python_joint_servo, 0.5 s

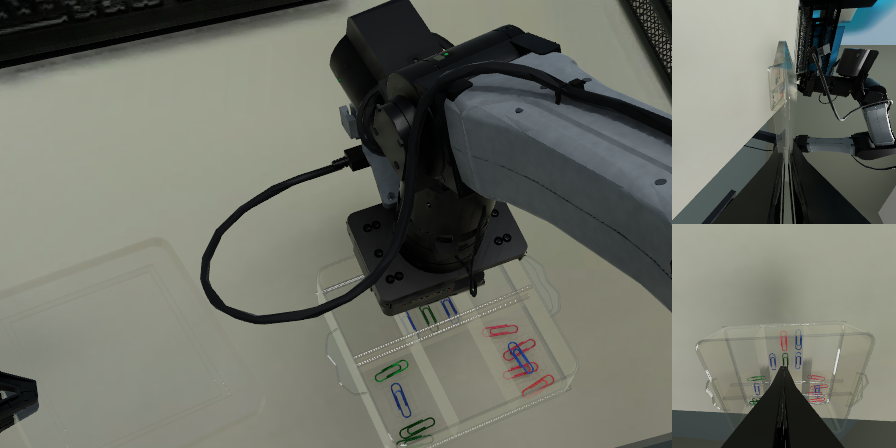R joints 28 109 75 -53 0 6, 314 -61 44, 5 3 -100, 38 -93 -1, 0. L joints 37 99 44 -83 63 47, 201 195 118, 27 -91 -30, 16 -27 95, 8. Camera 2 -7 707, 48 1 -88, 2 -100 -1
right.servo_j([0.496, 1.907, 1.308, -0.917, 0.001, 0.109])
right.gripper.move(0.000)
left.servo_j([0.649, 1.728, 0.760, -1.440, 1.099, 0.821])
left.gripper.move(0.008)

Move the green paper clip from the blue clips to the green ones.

right.servo_j([0.494, 1.968, 1.293, -0.894, 0.006, 0.107])
right.gripper.move(0.015)
left.gripper.move(0.000)
